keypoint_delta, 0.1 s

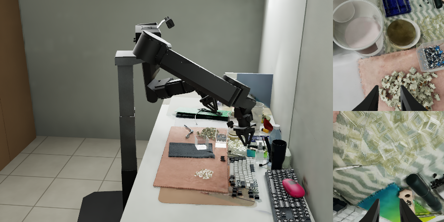R 393 765 1639, 17 98 -13, 76 -4 65, 22. L 263 670 1863, 54 82 -20, -34 0 -94, 24. Base. Camera 810, 0 34 94, 100 0 0

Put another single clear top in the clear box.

R500504500495500496502500501 L500500500498500495501500504 B500500500
